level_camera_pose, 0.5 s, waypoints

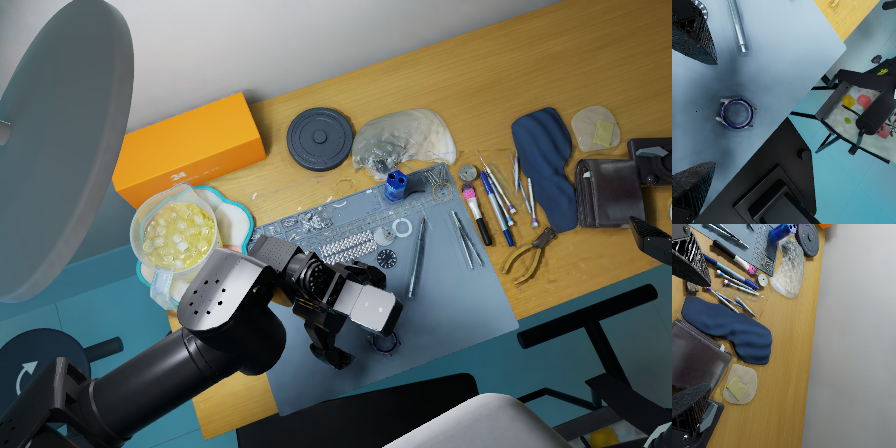R 443 806 262, -45 60 66, 83 2 55, 92. L 51 916 89, 45 86 -22, -45 0 -89, 92. Camera 960, 0 96 27, 100 0 0
R611702316455560566583502555092 L513729272545586478455500411092

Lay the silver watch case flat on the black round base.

L518738269545586477455500411056
